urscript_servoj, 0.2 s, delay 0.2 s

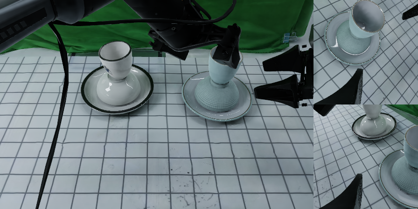R joints -14 109 -68 65 63 -110, 405 -200 162, 31 82 -48, 90 -42 -13, 98. L joints -36 116 -112 -19 56 3, 392 -73 222, 26 -58 -77, -60 -72 33, 97. Camera 20 13 505, 67 0 -74, 1 -100 1
servoj([-0.2379, 1.9083, -1.1906, 1.1422, 1.1051, -1.9219]) # right
rq_move(2) # right
servoj([-0.6260, 2.0320, -1.9598, -0.3331, 0.9737, 0.0487]) # left
rq_move(4) # left

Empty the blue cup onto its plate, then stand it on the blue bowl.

servoj([-0.2401, 1.8927, -1.1839, 1.1477, 1.1147, -1.9256]) # right
rq_move(0) # right
rq_move(1) # left
